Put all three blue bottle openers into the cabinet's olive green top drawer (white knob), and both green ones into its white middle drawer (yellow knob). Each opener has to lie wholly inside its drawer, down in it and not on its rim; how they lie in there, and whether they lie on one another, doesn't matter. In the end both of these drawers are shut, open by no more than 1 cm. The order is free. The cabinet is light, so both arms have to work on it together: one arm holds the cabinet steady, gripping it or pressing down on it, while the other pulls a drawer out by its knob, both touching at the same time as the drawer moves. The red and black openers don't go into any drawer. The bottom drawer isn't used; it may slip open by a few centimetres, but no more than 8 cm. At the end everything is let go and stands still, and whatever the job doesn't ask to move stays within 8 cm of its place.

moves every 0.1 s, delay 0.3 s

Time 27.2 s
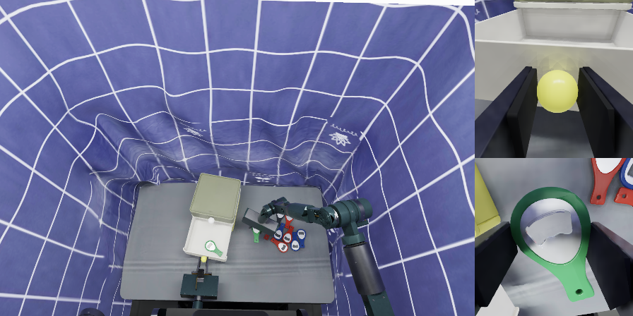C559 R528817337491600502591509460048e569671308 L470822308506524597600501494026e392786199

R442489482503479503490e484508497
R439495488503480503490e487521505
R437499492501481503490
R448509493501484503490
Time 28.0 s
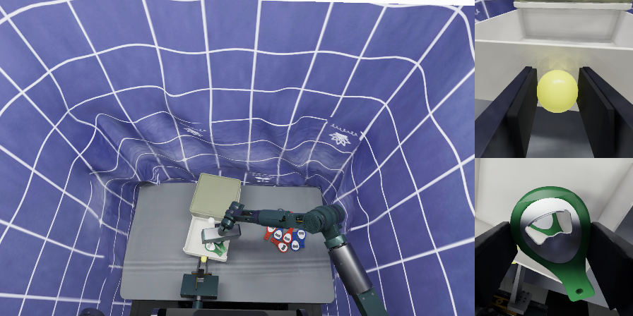C559 R483809324482598502596517521049e560680309 L470822308506524597600501494026e392786199

R499524498
R499518499
R499514498
R500507499
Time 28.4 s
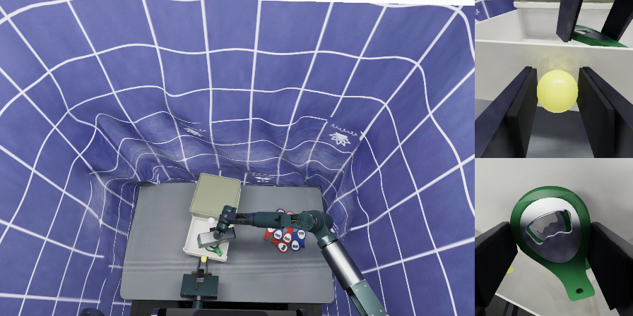C559 R479822323481598501595518524049e561698313 L470822308506524597600501494026e392786199

hold
hold
hold
R500500500500500500514 L500500500500501499490
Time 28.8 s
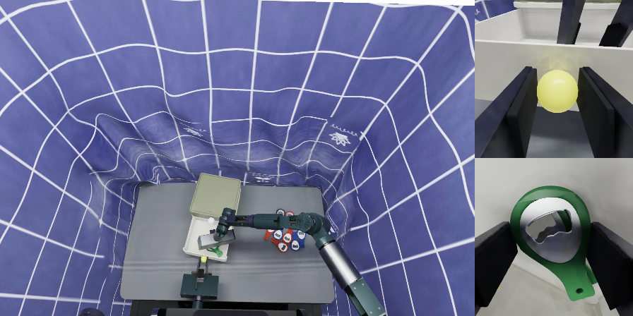C559 R479827322481598500595519524049e561703314 L470822308506524597600501494026e392786199

R500500500500500500511
R500483500
R500467500 Le506496491
R499451502501500500492e513471503 L502500508e511498493
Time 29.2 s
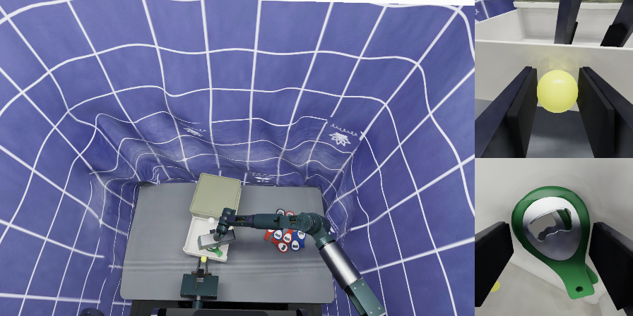C559 R479827322481598500595519524058e561702314 L470822308506525597600501494026e392786198

R500440502501500500492e516466502 L502501516
R500438505500500501487 L504500527
R503440510500500500488 L505499534
R512460531502501498478 L506499537
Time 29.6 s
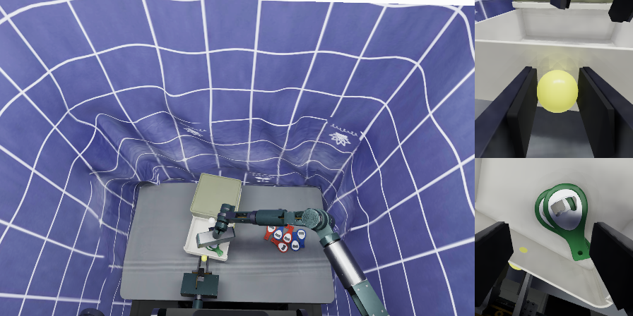C559 R479811321481598500595518524054e564693314 L471822310507525597600501493026e394786198

R521480550504501497481 L506499538
R525493555504501497480 L506498538
R526499556504501497484 L506499538
R520508544502501497486e502507503 L505499534e506509529
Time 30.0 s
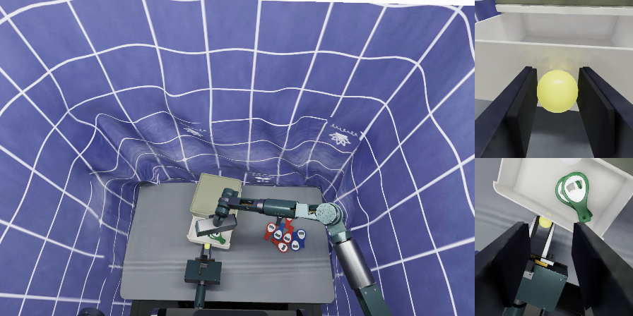C559 R483790331483599502596516524027e571682314 L474822324507525597600501493026e400790205

R515515532501501498490e497510502 L504499530e502508530
R508516516 L504498523
R502514503 L502498517
R500511499 L501499514
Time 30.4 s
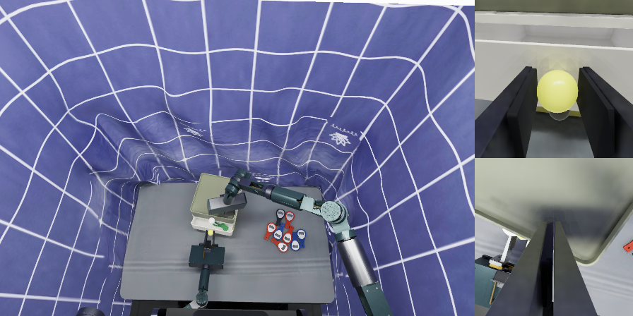C559 R493790352488599507597511523000e574684316 L477822339506525597600501493026e406794216

R500509500 L501500512e498503515
R500505500 L501500507500500500515e496502511
L501499502501501500515
L499499500501501500507
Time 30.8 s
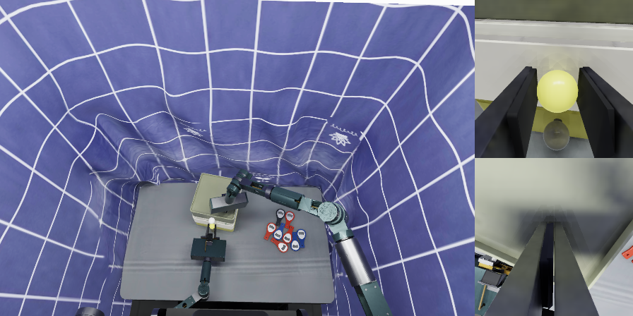C559 R494796354488599507597510523000e574687317 L478822346507525597600500493026e407795222

L499500500
hold
hold
L499497490
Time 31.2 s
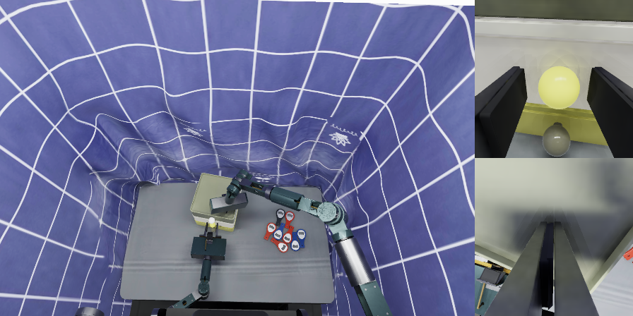C559 R494797354488599507597510523000e574688317 L478823347507524597600500493042e406796225

L499494479
L499488475
L499480475
L500471484
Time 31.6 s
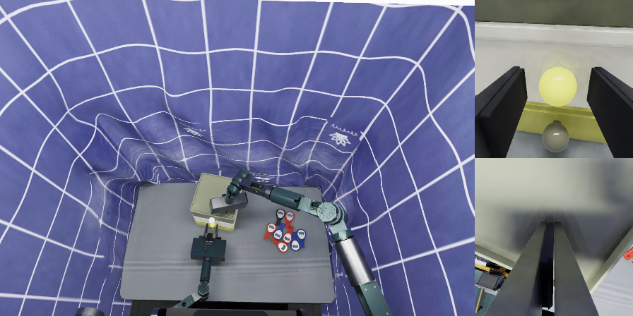C559 R494797354488599507597510523000e573688317 L478822344507524597600500493041e405795223

L500464494
L500467498
L500472499
L500485500
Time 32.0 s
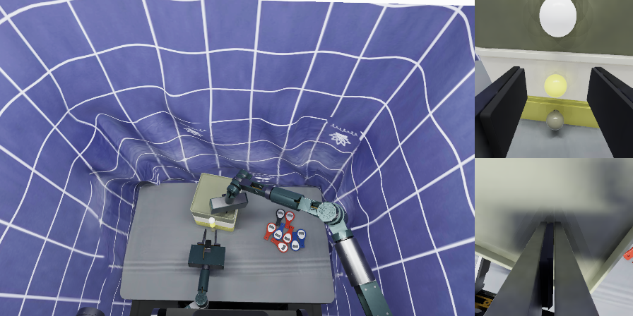C559 R494797354488599507597510523000e573688317 L478811336507524597600501492041e404793214

L500497500
hold
hold
hold
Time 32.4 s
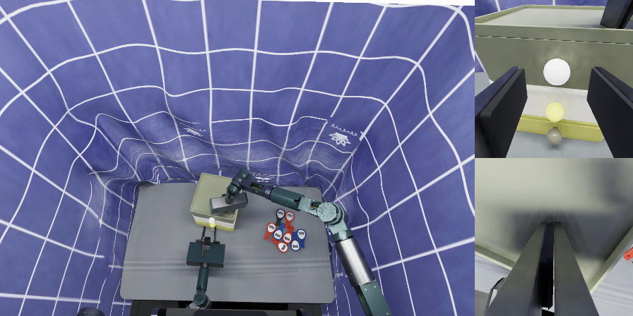C559 R494797354488599507597510523000e573688317 L478801337507524597600500492041e407793212

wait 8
R500501500
hold
hold
hold
hold
L500503508
L501506516499499500500
L501505518
L501503517
L501503514
L501502512e498504516
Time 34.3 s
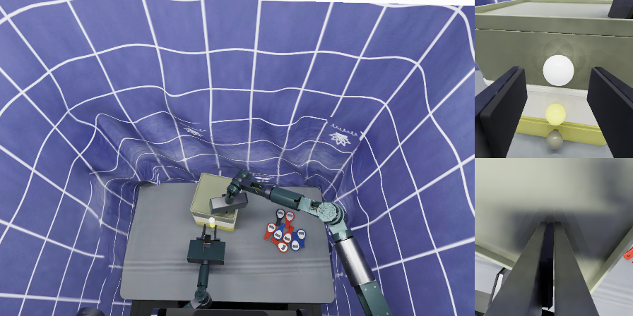C559 R494797354488599507597510523000e573688317 L478803340507525597600500493041e409793214

L500501507500500501460e496503512
L500499502501500501460
L500500500500500500474
L500500500500500500474
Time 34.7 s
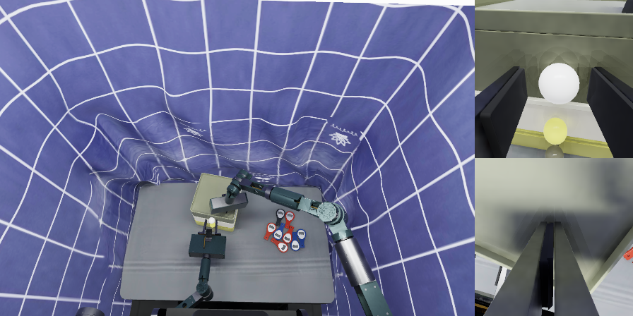C559 R494797354488599507597510523000e573688317 L478805346506525597600500493034e410794219

L500500500500500500474
hold
R500501500
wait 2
L499500494
L498500488
L497501479
R500500500 L496500472
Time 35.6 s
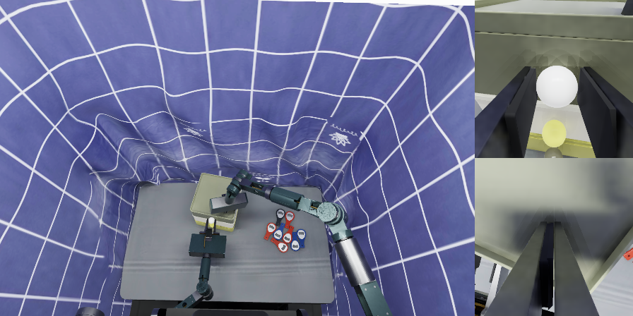C559 R494797354488599507597510523000e573688317 L478805346506525597600500494027e409794220

L496501469
L496502468
L496501467
L496501467
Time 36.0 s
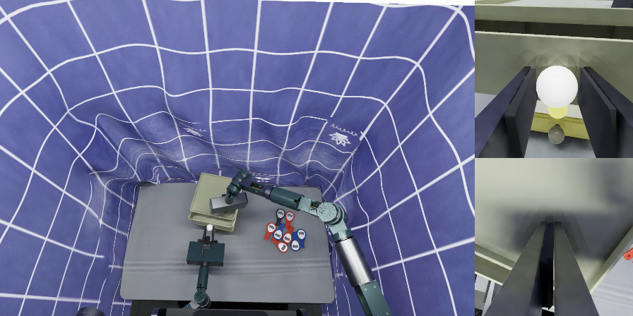C559 R494797354488599507597510523000e573688317 L476805336506525597600500494027e405793213

L496501468500500501490e493488471
R500499500 L496501469e495486470
L496502475
R500501500 L497501482
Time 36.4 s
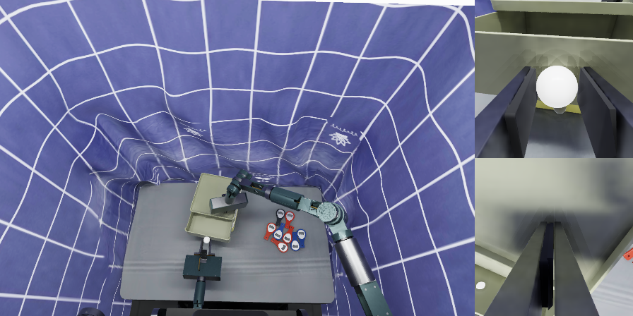C559 R494797354488599507597510523000e573688317 L474805323506524597600500494027e399790205

L499501490
L501501497e503496492
Le504496493
hold
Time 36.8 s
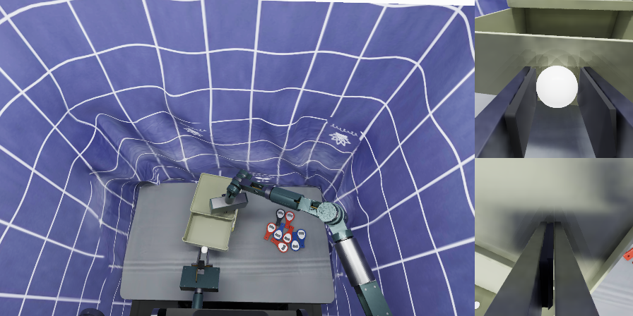C559 R494797354488599507597510523000e573688317 L472805313505524597600500494027e397786197

hold
hold
R504483500500501499514
R508466499500502499508
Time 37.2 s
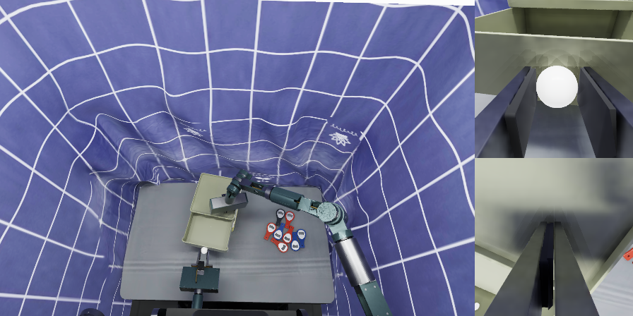C559 R494797354488599507597510523000e574687317 L472805313505525597600500494027e397785195

R524461497498509498529
R541461495497515496530
R541465496497514496535
R537470496497512496525
R520484498499506498500
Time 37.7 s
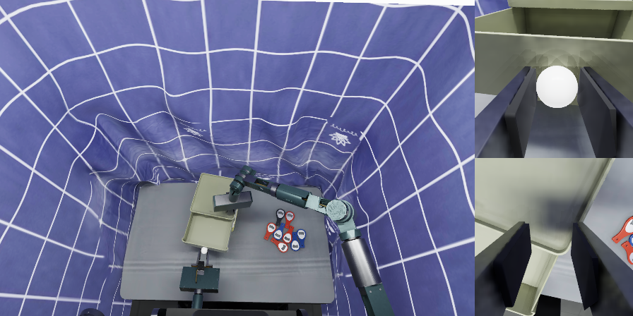C559 R502785352492600505599507514033e579679315 L472805313505525597600500494027e397785195

R504496501
hold
hold
hold
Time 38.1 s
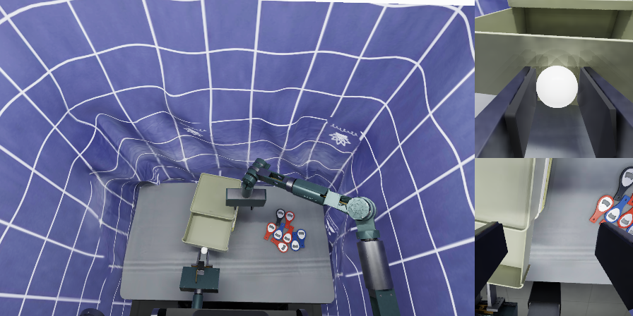C559 R514775351496600503600504500063e587669313 L472805313505525597600500494027e397785195

R500501499e500500500
R500504495498499500500e499501500
R500509490496499501500e498502500
R500514486495499501500e498502501
R501518482493498501500e497503501
R501521479492497502500e497504501
R503524477492498503500e498504501
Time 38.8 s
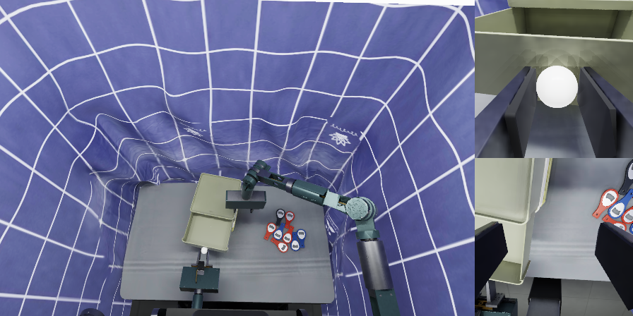C559 R514777347495600499600505500063e587669313 L472805313505525597600500494027e397785195

R503526476491499503500e497504501
R505527476491500503500e496506501
R506528477492501503500e497506501
R509529479492502503500e496507501
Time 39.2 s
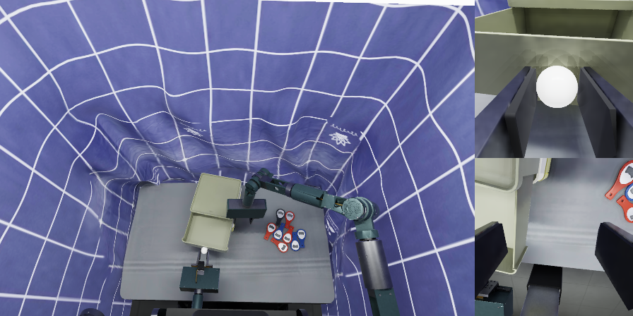C559 R513787337491599486599510503063e585671314 L472805313505525597600500494027e397785195

R511530482492504504500e496507501
R514531486493505503500e496508501
R518532491495506502500e496508502
R521533496497508501500e497508502
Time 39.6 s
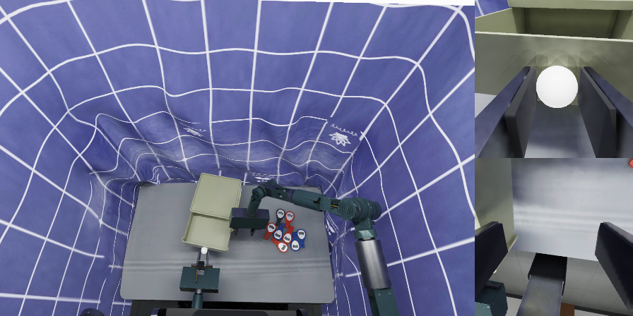C559 R515799328484595474599517499063e584674315 L472805313505525597600500494027e397785195

R525533500498509500500e497508502
R529533504500510500500e497508501
R536533510502511498500e498508501
R542532512503510496500e498508501
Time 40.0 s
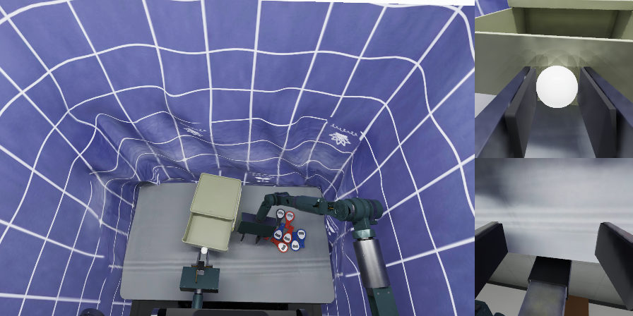C559 R522812324477592470597520487063e582677315 L472805313505525597600500494027e397785195

R546530515504510495500e498509501
R550528517505510494500e498508501
R553526517505510493500e498508501
R556522517506509492500e499508501
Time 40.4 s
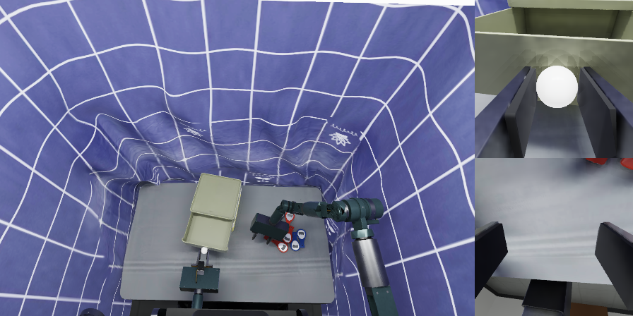C559 R535825328474594476595519474063e581681316 L472805313505525597600500494027e397785195

R557518517506508491500e499507501
R556514515505508491500e499506501
R554511513505507492500e500506501
R549508510505506492500e500505501
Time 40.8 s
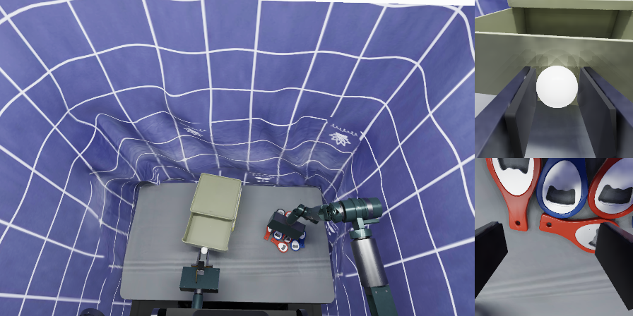C559 R561837336483598489591511459063e581684316 L472805313505525597600500494027e397785195

R542505508504504492500e500504501
R533503506503503494500e500503500
R525502505502503496500e500503500
R515501502501502498500e500502500
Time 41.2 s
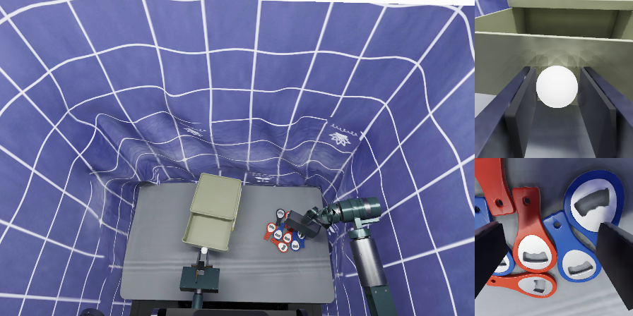C559 R583841341494600497587503451063e580687317 L472805313505525597600500494027e397785195

R505500501e500500500
hold
hold
hold
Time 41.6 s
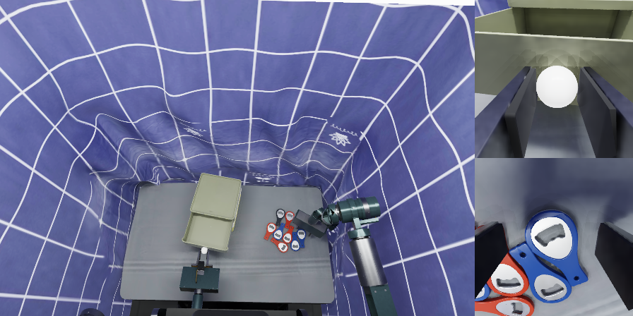C559 R592842343499600500585500448063e580688317 L472805313505525597600500494027e397785195

hold
R500508500
R500517500500501499500
R500515499
R500510499e508508504
R500508500e511506504
R500507500
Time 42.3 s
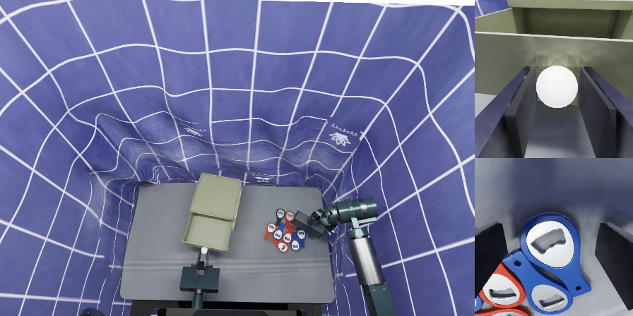C559 R592846343500600500585500448063e581691318 L472805313505525597600500494027e397785195

R500504499500501501460
R500501500500501500460
R501500500500500500460
R500501500500500500460
